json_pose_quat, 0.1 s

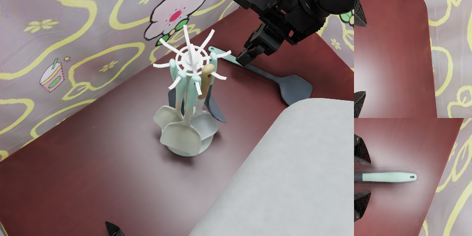R 407 -336 68, 29 12 -95, 39 -92 0, 40. L 264 234 81, 79 -10 -60, -15 -99 -2, 92. Camera 159 57 874, 24 -17 -96, -58 -81 0
{"right": {"position": [0.407, -0.336, 0.068], "rotation": [0.031, -0.967, -0.197, -0.157], "gripper": 0.040}, "left": {"position": [0.264, 0.234, 0.081], "rotation": [0.023, 0.892, -0.071, 0.446], "gripper": 0.092}}

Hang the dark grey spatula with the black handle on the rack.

{"right": {"position": [0.413, -0.333, 0.044], "rotation": [0.030, -0.967, -0.199, -0.155], "gripper": 0.041}}
